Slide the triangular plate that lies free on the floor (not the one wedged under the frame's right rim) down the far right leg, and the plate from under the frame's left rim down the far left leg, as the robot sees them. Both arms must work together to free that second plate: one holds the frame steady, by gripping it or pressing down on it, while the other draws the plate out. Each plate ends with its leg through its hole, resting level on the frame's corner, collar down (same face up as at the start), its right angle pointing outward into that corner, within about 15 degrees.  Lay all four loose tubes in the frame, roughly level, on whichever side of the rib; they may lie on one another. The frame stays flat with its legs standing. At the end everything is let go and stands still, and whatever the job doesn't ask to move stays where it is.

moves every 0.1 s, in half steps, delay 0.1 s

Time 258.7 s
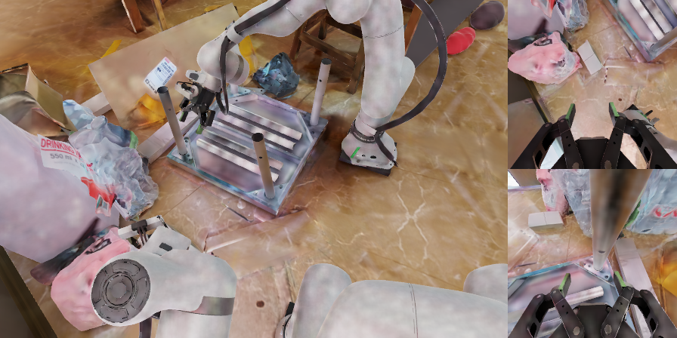C558 R438718432454571447428505569086e563607458 L451677290489596527591499540069e576604248

R640434507513552477500
R644446523514548481500
R645454535516544484500
R636466543514538488500
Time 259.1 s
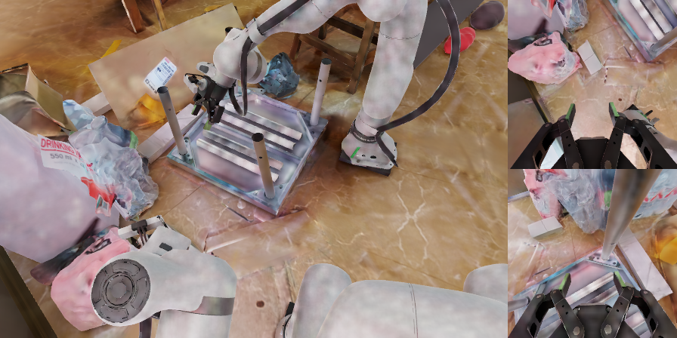C558 R450707430452578460446510584086e577597446 L451677290489596527591499540069e576604248

R631472554514540488500
R626478562515542487500
R611486557515536490500
R606488564515538490500
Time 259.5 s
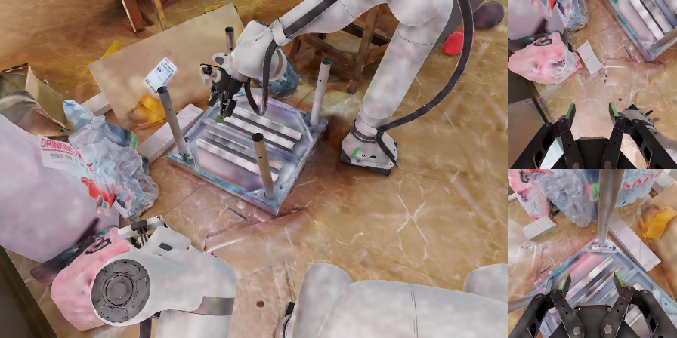C558 R462701434449581472464509593086e592591437 L451677290489596527591499540069e576604248

R599490568515542490500
R584496559513534491500
R575500565512536489500
R566504569512536489500
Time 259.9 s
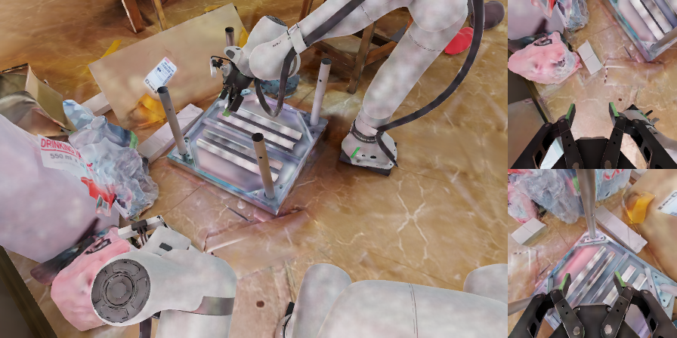C558 R470698440449584483481508598086e601590431 L451677290489596527591499540069e576604248

R559508569512534489500
R554510565513532491500
R549512561512530492500
R546512558513526494500
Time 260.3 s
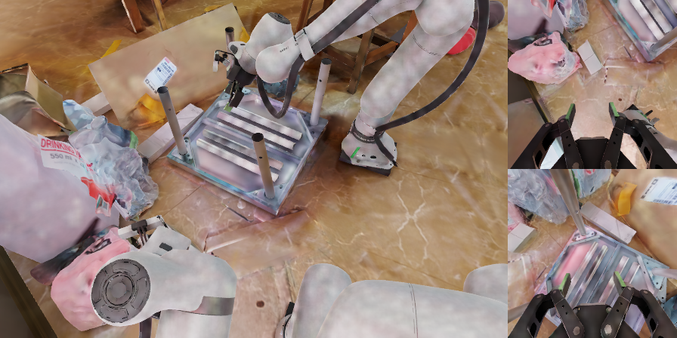C558 R473697445450586492496507600086e604591427 L451677290489596527591499540069e576604248

R546512553513524494500
R546512551511520495500
R545512549511520495500
R544512550511520495500
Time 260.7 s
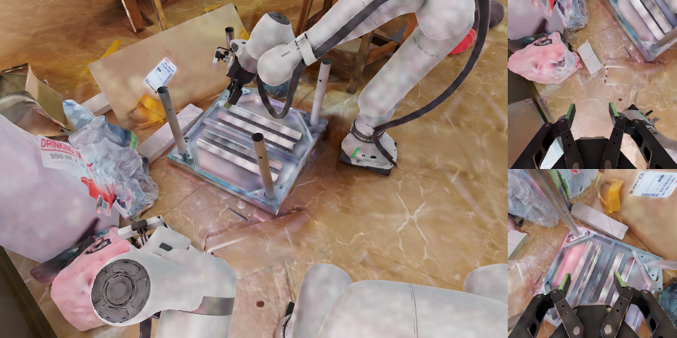C558 R473697449451587497506506600086e605591425 L451677290489596527591499540069e576604248

R544512550513520494500
R544512543511514495500
R542512537511510495500
R541512532511506495500
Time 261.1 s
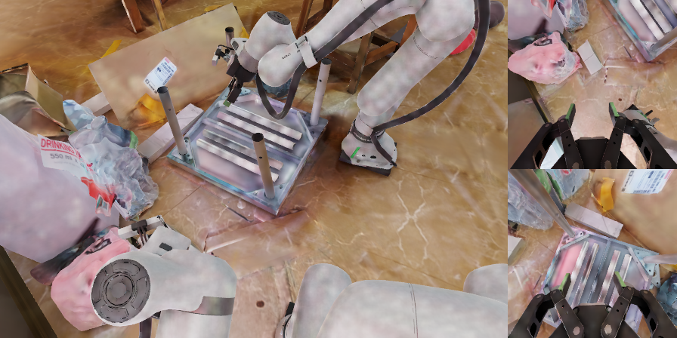C558 R474697451452588501512506599086e604591424 L451677290489596527591499540069e576604248

R543512531511506495500
R542512530511506495500
R542512530509506496500
R538510527509504496500
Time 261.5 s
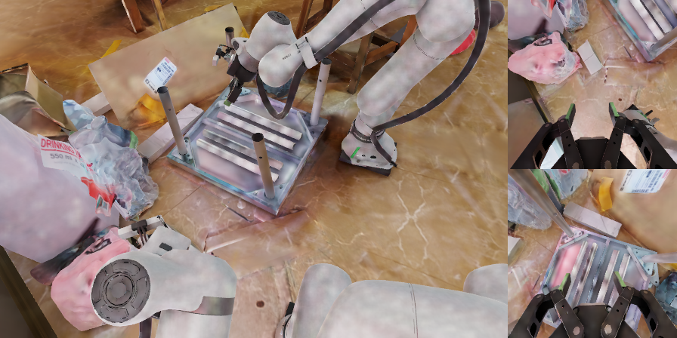C558 R475697453452588502513505599086e605591423 L451677290489596527591499540069e576604248

R530504519508504497500
R516498509
R506496501
R498498497
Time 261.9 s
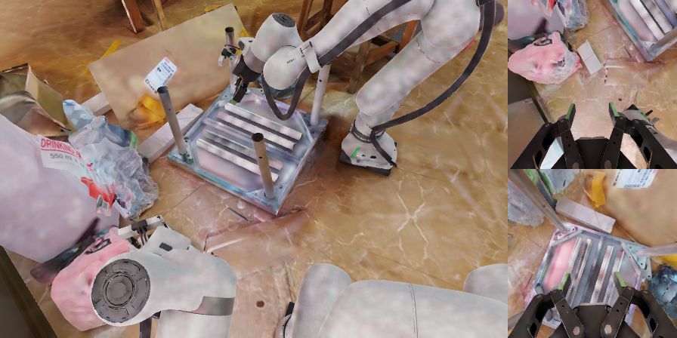C558 R479698456454588507515500599086e607592420 L451677290489596527591499540069e576604248

R495500496
R493502497
R493502497
R493502497
R493502497
R493502497
R492502498
R492502498
R492502498
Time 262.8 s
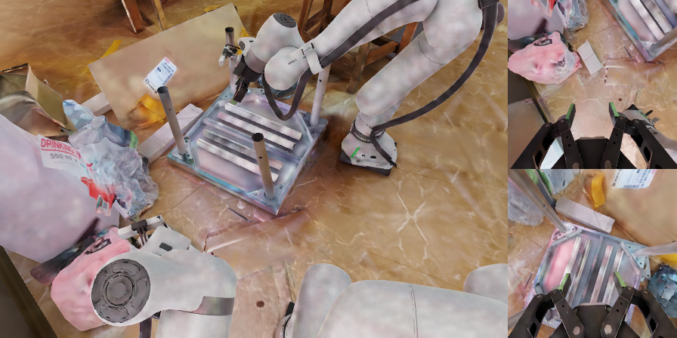C558 R480698456454588508516500599086e608592419 L451677290489596527591499540069e576604248

R494502499
R494502499
hold
hold
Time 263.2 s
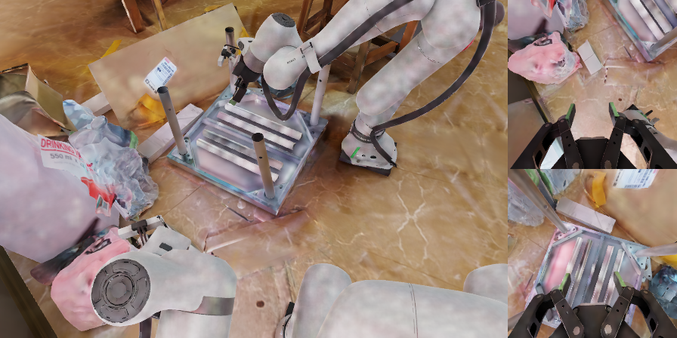C558 R479698455454589507515501599086e607592420 L451677290489596527591499540069e576604248

hold
hold
hold
hold
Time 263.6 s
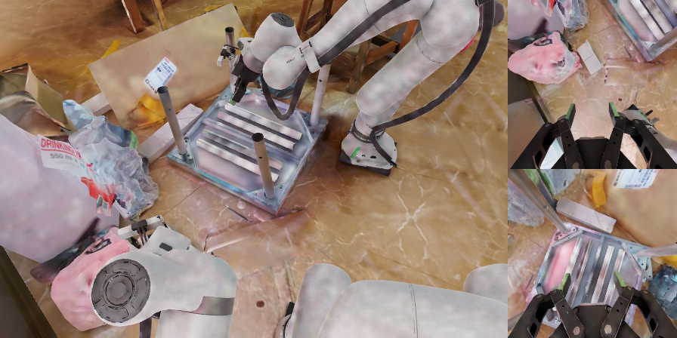C558 R479698455454589506515501599086e607592420 L451677290489596527591499540069e576604248

hold
hold
hold
hold
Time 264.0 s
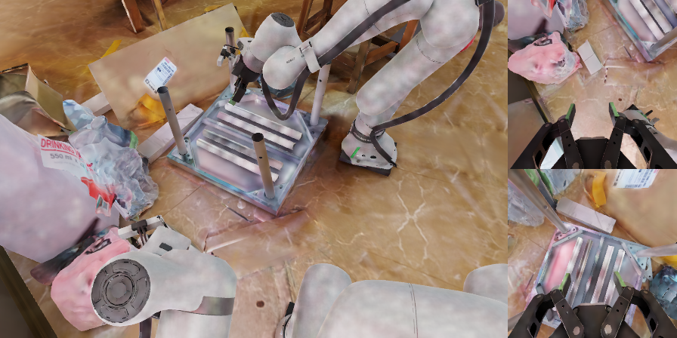C558 R479698455454589506515501599086e607592420 L451677290489596527591499540069e576604248

hold
hold
hold
hold
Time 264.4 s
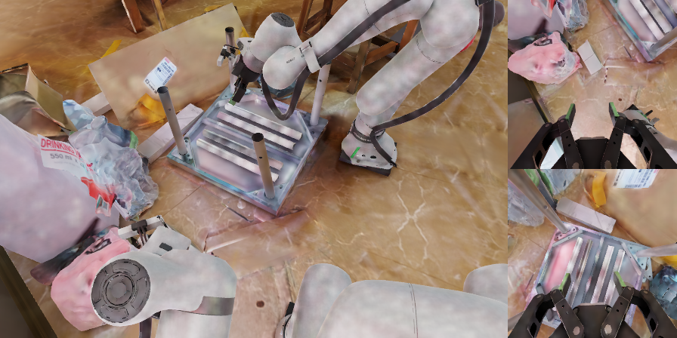C558 R479698455454589506515501599086e607592420 L451677290489596527591499540069e576604248

hold
hold
hold
hold
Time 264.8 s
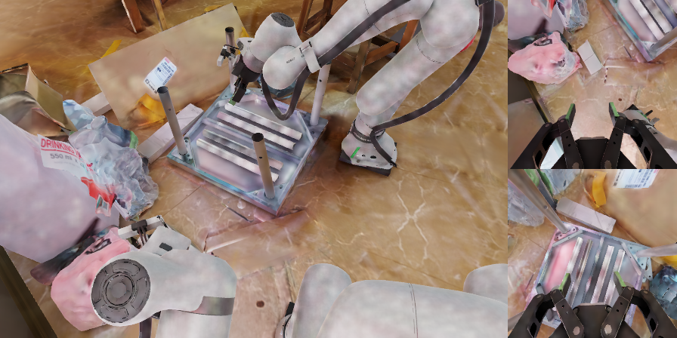C558 R479698455454589506515501599086e607592420 L451677290489596527591499540069e576604248

done
